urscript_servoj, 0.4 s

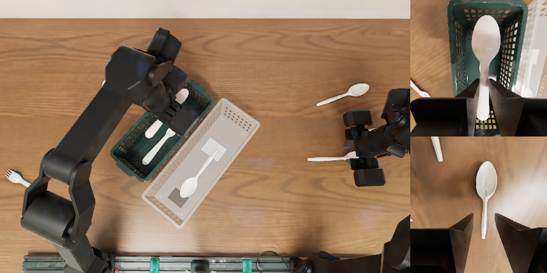R joints -24 106 72 -56 0 63, 302 -385 58, 0 0 -100, -100 -6 0, 32. L joints -21 117 105 -73 1 16, 382 101 130, 6 -5 -100, -60 -80 1, 11. Camera 150 -6 753, 27 1 -96, 2 -100 0
servoj([-0.4110, 1.8437, 1.2624, -0.9848, 0.0054, 1.1050]) # right
rq_move(160) # right
servoj([-0.3679, 2.0477, 1.8315, -1.2777, 0.0258, 0.2724]) # left
rq_move(223) # left

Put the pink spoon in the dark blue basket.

servoj([-0.4091, 1.8485, 1.1922, -0.9067, 0.0029, 1.1099]) # right
rq_move(161) # right
servoj([-0.3697, 2.0256, 1.7299, -1.1956, 0.0295, 0.2607]) # left
rq_move(255) # left
